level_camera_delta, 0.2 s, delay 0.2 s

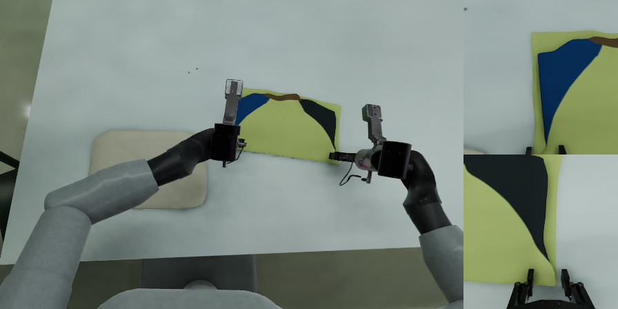R 412 848 309, -4 93 36, 99 9 -11, 38. L 73 850 351, 12 91 40, 99 -9 -11, 38. Camera 873, 9 94 34, 100 -9 0

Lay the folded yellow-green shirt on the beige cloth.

R498508499500500500501 L499506501501501501501
